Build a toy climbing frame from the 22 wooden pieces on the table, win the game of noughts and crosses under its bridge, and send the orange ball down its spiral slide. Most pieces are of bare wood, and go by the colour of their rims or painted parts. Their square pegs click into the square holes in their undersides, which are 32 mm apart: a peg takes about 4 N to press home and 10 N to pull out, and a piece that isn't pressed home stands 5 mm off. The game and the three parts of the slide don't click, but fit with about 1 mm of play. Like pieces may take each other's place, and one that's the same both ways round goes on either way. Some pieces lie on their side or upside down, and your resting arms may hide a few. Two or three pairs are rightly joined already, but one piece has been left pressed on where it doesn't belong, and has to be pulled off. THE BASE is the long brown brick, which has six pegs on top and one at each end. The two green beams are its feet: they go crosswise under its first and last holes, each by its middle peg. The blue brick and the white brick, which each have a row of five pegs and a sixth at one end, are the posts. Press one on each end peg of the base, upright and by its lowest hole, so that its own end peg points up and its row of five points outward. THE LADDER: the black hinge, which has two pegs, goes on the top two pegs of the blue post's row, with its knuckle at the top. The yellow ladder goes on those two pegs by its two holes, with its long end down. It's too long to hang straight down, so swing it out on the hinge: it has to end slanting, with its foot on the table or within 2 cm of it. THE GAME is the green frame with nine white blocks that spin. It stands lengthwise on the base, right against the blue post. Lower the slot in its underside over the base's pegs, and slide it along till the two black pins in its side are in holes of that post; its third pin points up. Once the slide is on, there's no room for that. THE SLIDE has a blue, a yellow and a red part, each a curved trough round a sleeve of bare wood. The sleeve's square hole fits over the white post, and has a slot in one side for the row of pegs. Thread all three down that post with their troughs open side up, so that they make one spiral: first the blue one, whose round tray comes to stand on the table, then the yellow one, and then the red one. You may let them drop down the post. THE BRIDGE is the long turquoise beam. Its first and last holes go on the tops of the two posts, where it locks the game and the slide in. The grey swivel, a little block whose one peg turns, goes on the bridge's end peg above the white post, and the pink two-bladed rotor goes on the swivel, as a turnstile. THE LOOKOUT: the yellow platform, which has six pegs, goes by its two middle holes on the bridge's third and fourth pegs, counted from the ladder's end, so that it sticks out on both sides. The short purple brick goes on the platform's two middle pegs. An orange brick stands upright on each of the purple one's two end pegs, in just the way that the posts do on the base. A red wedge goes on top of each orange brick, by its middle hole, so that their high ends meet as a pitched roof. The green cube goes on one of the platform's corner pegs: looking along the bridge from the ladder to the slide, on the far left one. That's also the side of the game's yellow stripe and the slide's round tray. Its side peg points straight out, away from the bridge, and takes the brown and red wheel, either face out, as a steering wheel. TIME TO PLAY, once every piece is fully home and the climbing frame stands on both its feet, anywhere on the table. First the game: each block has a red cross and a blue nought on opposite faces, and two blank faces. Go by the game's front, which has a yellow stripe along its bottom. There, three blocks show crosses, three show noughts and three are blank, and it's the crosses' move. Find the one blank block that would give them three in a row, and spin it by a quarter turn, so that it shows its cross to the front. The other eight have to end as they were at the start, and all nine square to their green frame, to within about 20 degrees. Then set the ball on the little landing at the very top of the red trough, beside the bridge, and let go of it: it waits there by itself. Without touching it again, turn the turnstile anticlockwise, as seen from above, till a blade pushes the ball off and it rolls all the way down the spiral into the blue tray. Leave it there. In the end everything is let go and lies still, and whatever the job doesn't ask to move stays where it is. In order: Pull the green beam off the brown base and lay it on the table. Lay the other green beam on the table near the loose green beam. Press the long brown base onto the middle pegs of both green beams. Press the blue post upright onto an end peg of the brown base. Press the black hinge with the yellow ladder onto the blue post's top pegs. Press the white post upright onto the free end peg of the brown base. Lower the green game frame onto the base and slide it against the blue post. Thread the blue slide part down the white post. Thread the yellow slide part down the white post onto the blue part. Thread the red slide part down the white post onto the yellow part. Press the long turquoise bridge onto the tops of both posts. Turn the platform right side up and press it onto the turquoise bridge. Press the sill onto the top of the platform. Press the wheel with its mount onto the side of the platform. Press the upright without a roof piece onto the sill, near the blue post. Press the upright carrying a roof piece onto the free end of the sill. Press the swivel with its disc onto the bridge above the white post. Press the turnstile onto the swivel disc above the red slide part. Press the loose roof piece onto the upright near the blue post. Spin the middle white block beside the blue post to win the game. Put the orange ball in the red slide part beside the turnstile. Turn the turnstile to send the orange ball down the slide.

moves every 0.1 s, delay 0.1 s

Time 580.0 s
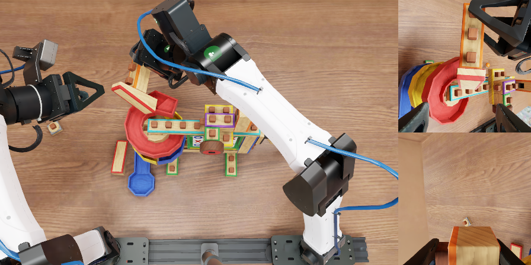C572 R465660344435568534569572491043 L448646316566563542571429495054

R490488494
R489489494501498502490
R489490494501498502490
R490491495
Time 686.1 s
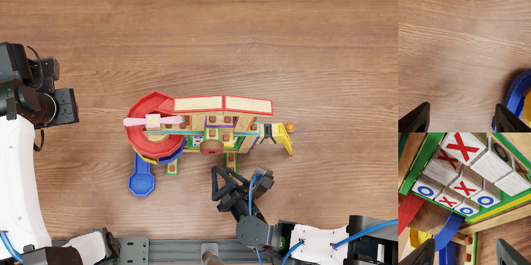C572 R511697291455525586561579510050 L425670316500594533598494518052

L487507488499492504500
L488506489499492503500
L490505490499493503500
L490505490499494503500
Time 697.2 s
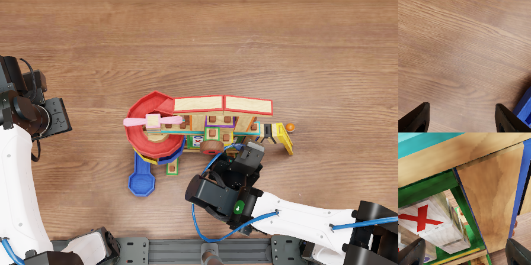C572 R522700305513551585593522472065 L418674311491595529595499532053

hold
R501500500
hold
hold
R501499500
hold
R502499499
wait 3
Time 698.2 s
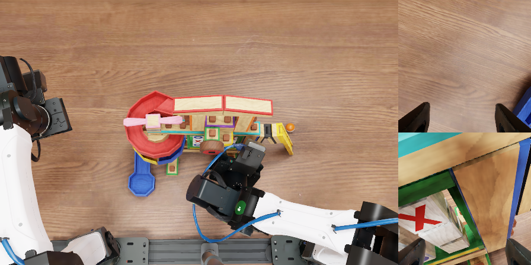C572 R522699304513551585593523472065 L418674311491595529595499532053

R502500499
R502500499
R502500498
R502500498
R502500498
R502500498
R502500498
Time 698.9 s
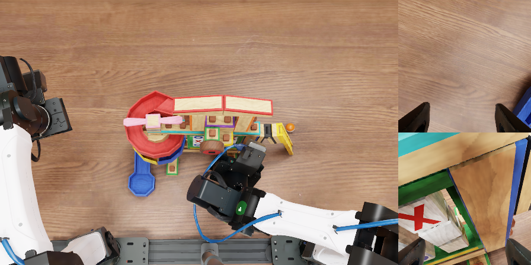C572 R522699304513551585593523472065 L418674311491595529595499532053

R502499498
R503499499
R503499500
R502499500
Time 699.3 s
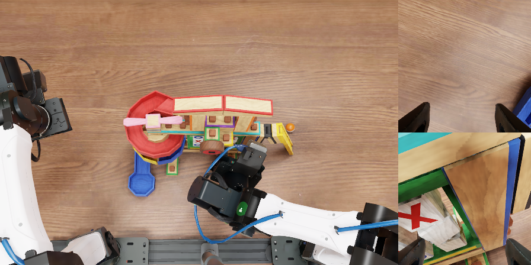C572 R523699304513552585593523472065 L418674311491595529595499532053

R502499499
hold
hold
R502499500
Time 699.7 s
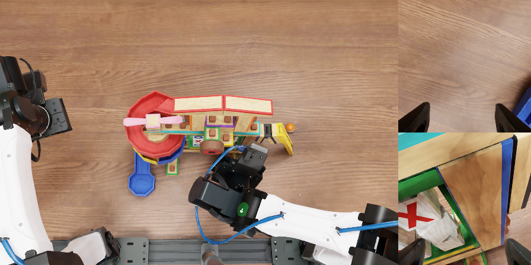C572 R523699303513552585593522472065 L418674311491595529595499532053

hold
hold
R501500500
hold
R501500499
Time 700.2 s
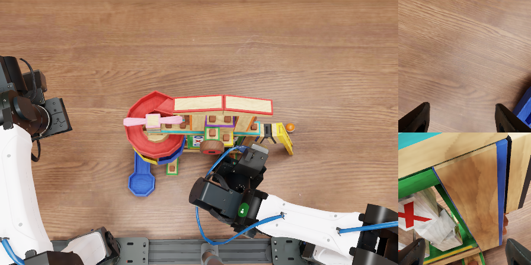C572 R524699303513551585593522472065 L418674311491595529595499532053

R501500499
hold
hold
R501500500
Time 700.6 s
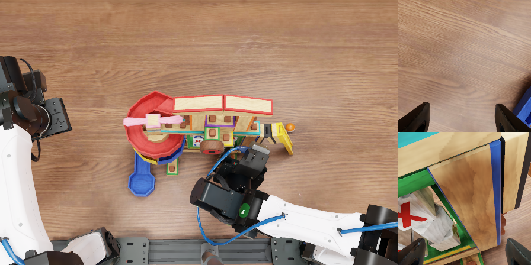C572 R524699303514551585593522472065 L418674311491595529595499532053

hold
hold
R500500500
R500500500
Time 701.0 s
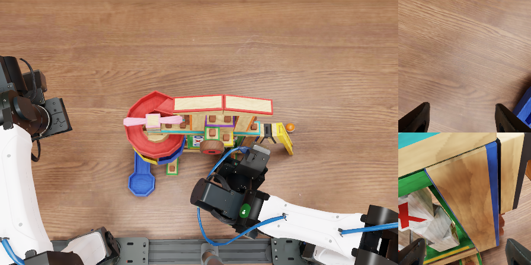C572 R524699303514551585593522472065 L418674311491595529595499532053

hold
R501501500
hold
hold
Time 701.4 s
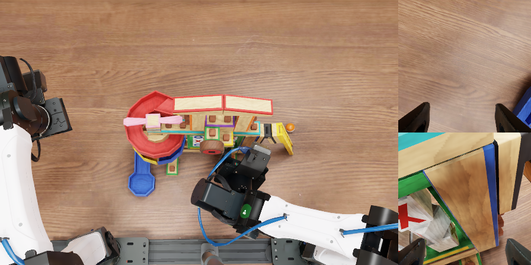C572 R525699303514550585593523472065 L418674311491595529595499532053

R500501500
R501501500
hold
hold
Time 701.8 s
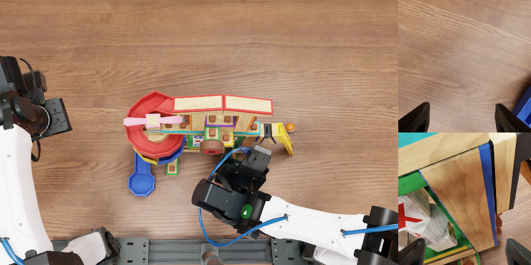C572 R525699303514550585593522472065 L418674311491595529595499532053

hold
R500500500
R501500500
hold
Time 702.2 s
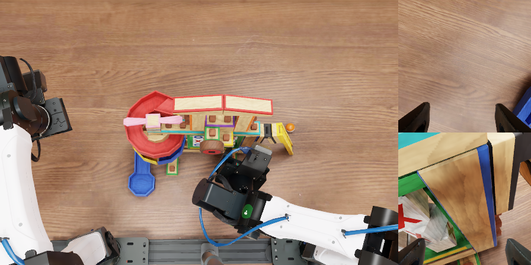C572 R525699303514551585593523472065 L418674311491595529595499532053

R501501500
R501501500
hold
R502500500
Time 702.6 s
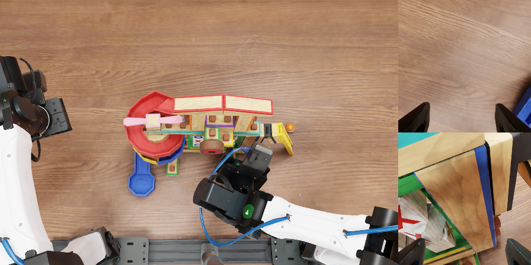C572 R526699303513551585593523472065 L418674311491595529595499532053

hold
hold
R501500500
hold
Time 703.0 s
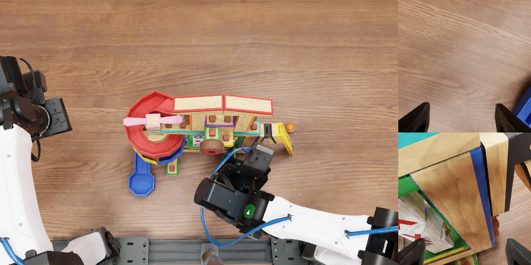C572 R526699303513551585593522472065 L418674311491595529595499532053

hold
R501500500
hold
hold
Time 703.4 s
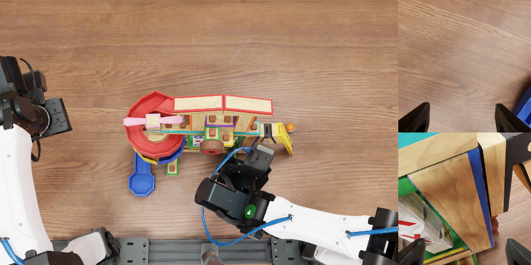C572 R526699303513551585593522472065 L418674311491595529595499532053

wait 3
R501500500
hold
hold
R501500500
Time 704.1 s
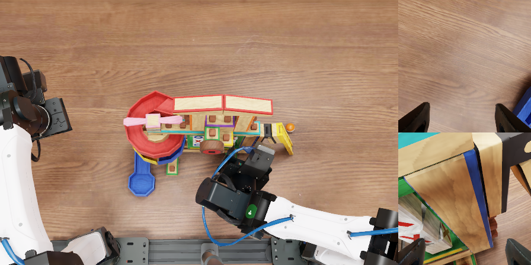C572 R527699303513551585593523472065 L418674311491595529595499532053

hold
R502500500
hold
hold
R501500501
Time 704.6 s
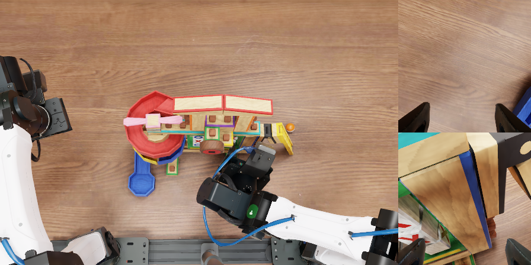C572 R527699303513551585593522472065 L418674311491595529595499532053

hold
hold
hold
R501500500
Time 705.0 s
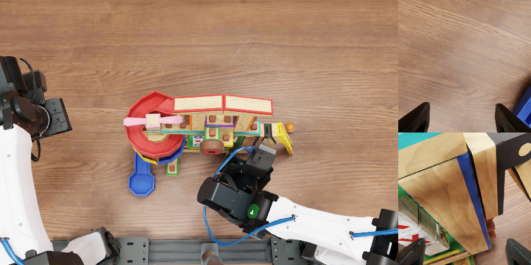C572 R527699303513551585593522472065 L418674311491595529595499532053

hold
hold
hold
R501500500
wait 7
R500500501
hold
hold
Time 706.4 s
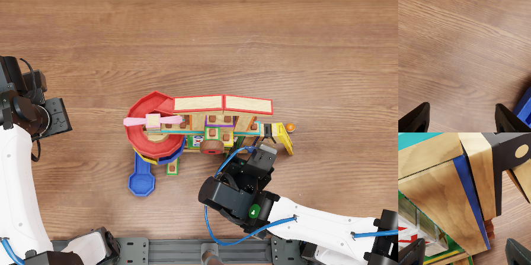C572 R528699303513551585593522472065 L418674311491595529595499532053

hold
hold
hold
R500500500
R501500500
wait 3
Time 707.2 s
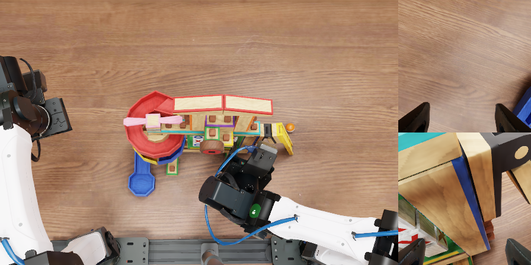C572 R528699303513551585593523472065 L418674311491595529595499532053

R501500501
hold
hold
R501500500
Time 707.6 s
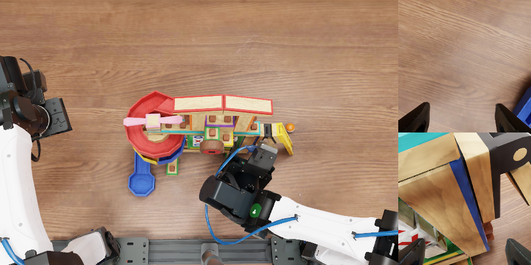C572 R528699304513551585593523472065 L418674311491595529595499532053

hold
hold
hold
R501500500
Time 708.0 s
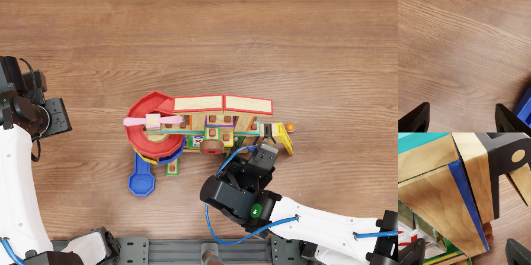C572 R529699304513551585593522472065 L418674311491595529595499532053

R501500501
hold
hold
R501500500
hold
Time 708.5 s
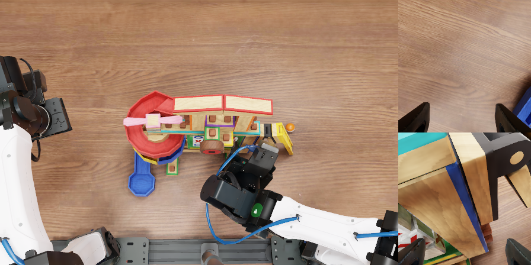C572 R529699304513551585593522472065 L418674311491595529595499532053

hold
R500500501
hold
R501501501
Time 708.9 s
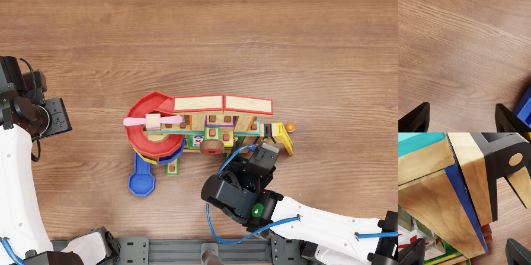C572 R529699304513551585593523472065 L418674311491595529595499532053

hold
hold
hold
hold
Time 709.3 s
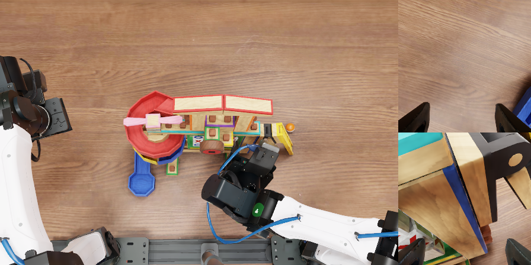C572 R529699304513551585593522472065 L418674311491595529595499532053

R501500501
hold
hold
hold
hold
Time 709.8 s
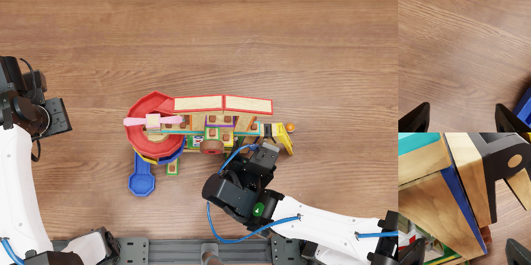C572 R529699304513551585593522472065 L418674311491595529595499532053

hold
R501500500
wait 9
R500499499
hold
hold
hold
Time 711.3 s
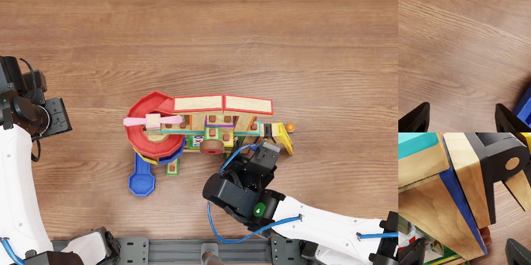C572 R530699304513551585593523472065 L418674311491595529595499532053

R500500499
R500500498
hold
hold
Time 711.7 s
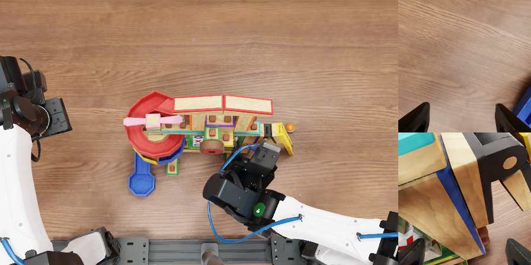C572 R530699304514551585593522472065 L418674311491595529595499532053

hold
hold
hold
R499499499
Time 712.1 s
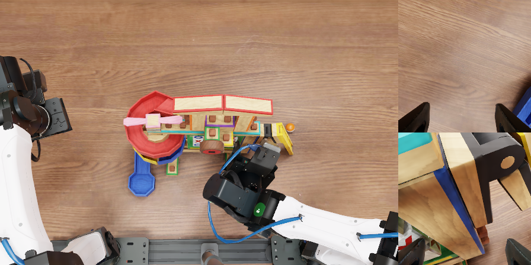C572 R530700304514551585593522471065 L418674311491595529595499532053

hold
R498499499
hold
R499499497
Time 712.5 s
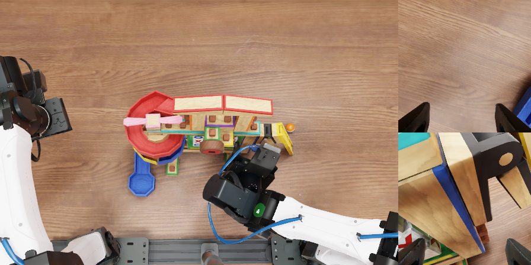C572 R530700304514551585593522471065 L418674311491595529595499532053

R500499495
R499498492
R498497490
R498497491
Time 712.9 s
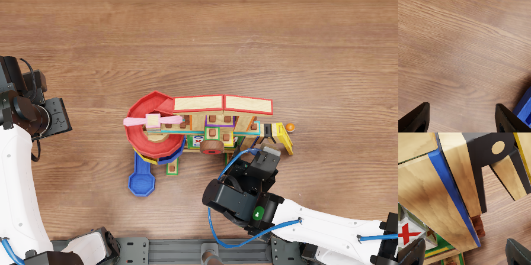C572 R531700301514552584594520472065 L418674311491595529595499532053

R497495495502501503500
R496495496502501503500
R496495495502501502500
R495495494502501503500
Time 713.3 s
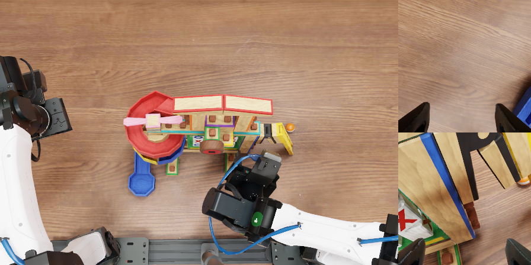C572 R531701298514552584594519472065 L418674311491595529595499532053

R494494495502501503500
R493493497502501504500
R493493500502501504500
R494494502502501503500
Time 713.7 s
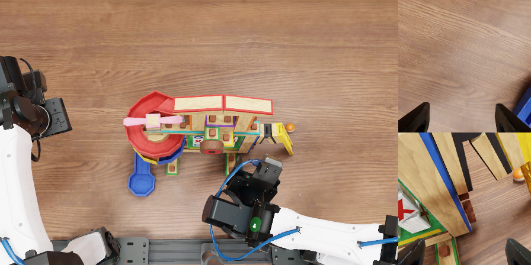C572 R531701296514552584594519472065 L418674311491595529595499532053

R494494503
R494494502
R494494502
R496496502
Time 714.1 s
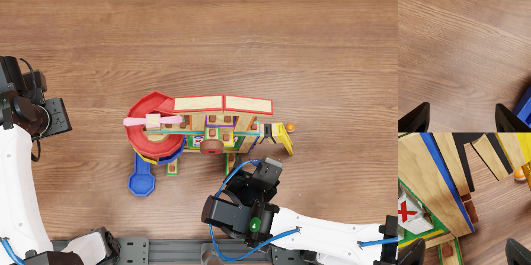C572 R531700296514552584593521471065 L418674311491595529595499532053

R498499501
hold
hold
hold
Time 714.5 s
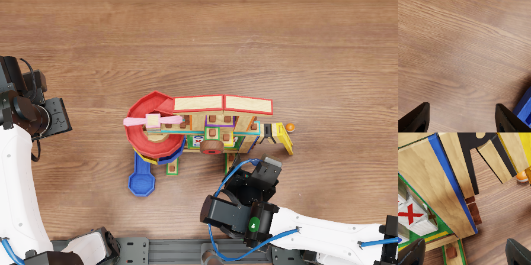C572 R530699296514551585593522471065 L418674311491595529595499532053

hold
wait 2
R496501504
R493502507
R495501506
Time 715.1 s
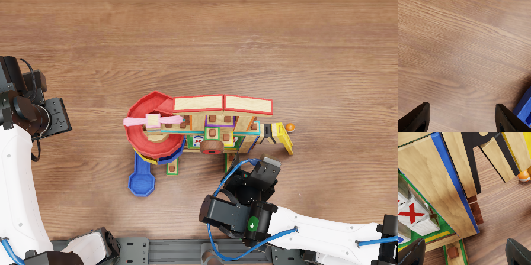C572 R529699297513551585593523472065 L418674311491595529595499532053

R496501505
R496500506
R494500506
R497500508
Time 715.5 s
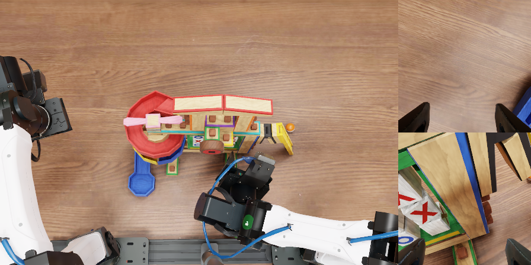C572 R526699298512551585593523472065 L418674311491595529595499532053

R500500509
R503500510
R503501507
R502502504
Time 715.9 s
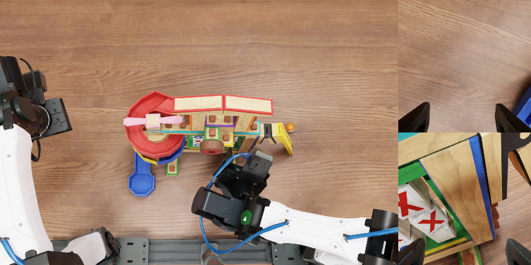C572 R525699300513550586593524472065 L418674311491595529595499532053

R502503502
R502503502
R502503502
R502503501
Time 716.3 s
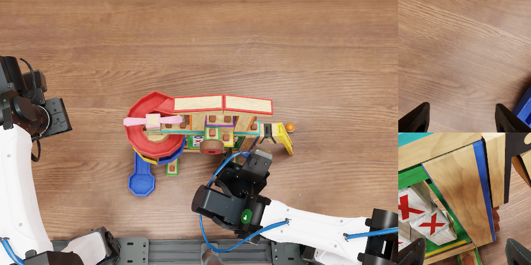C572 R525699301513550586593523472065 L418674311491595529595499532053

R501502500
R501502500
hold
hold
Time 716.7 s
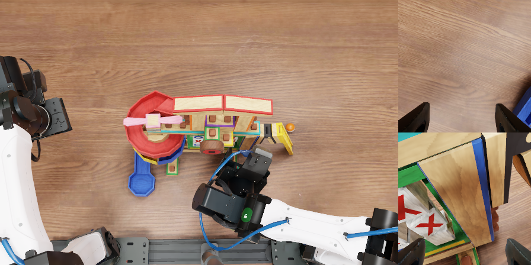C572 R525699301513551585593522472065 L418674311491595529595499532053

hold
hold
R502500501
R502500502
R503500502
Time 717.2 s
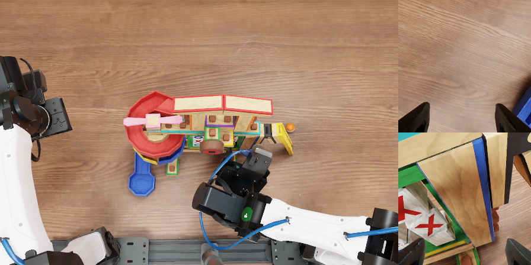C572 R525699301513551585593522472065 L418674311491595529595499532053

R503501501
R503501500
R503501499
R503501499
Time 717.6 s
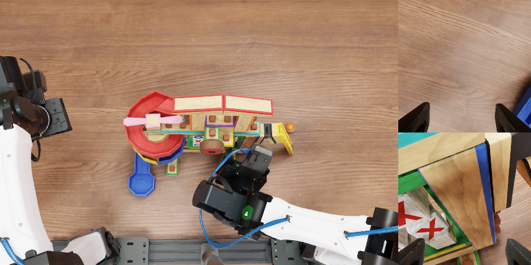C572 R525699302513551585593522472065 L418674311491595529595499532053

R503501499
R503501499
R503502500
R503502500
